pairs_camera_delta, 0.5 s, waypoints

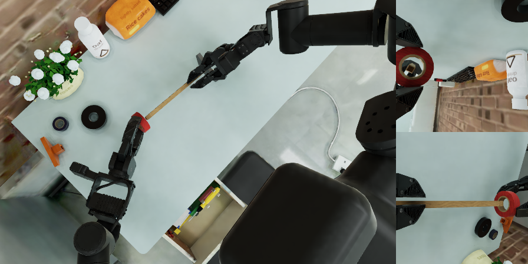R -20 -159 959, -71 42 56, -61 -77 -20, 12. L -172 -24 894, 25 -87 43, 4 -43 -90, 62. Camera 998, 0 -17 -99

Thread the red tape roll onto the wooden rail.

R: position x=-1 y=-1 z=-2 rotation rx=-0.2 ry=-0.4 rz=+0.2 grip=-12 | L: position x=+44 y=-39 z=+24 rotation rx=-0.2 ry=-0.4 rz=-0.1 grip=-41
